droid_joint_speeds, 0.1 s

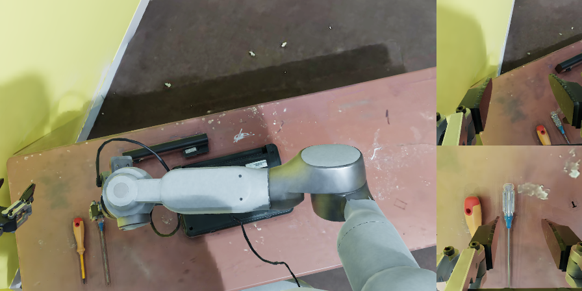R joints -20 86 -58 79 129 -9 61, 298 219 49, -1 31 -95, 0 -95 -31, 45. L joints 59 19 28 -127 -80 -13 -10, 356 340 270, 66 -24 -71, -34 -94 0, 56. Camera 130 -7 1238, 23 -4 -97, -18 -98 0

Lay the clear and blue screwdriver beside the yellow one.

[-0.02, -0.34, 0.24, 0.53, 0.02, -0.05, 0.37, 0.50, 0.00, 0.00, 0.00, 0.00, 0.00, 0.00, 0.00, 0.44]
